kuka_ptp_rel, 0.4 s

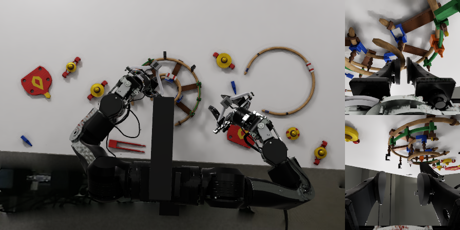R joints -1 54 -23 111 44 24 -28, 273 -147 160, 53 61 -59, -75 66 0, 50. L joints -30 -24 44 84 -36 -6 60, 358 76 69, 39 -31 -87, 61 79 0, 10. Camera 10 -17 1560, 15 1 -99, 7 -100 0

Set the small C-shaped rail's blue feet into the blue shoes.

R: GRIP(50.4)
L: PTP_REL {A1 0.09, A2 -0.06, A3 -0.06, A4 0.13, A5 0.13, A6 -0.08, A7 -0.06}
L: GRIP(25.9)
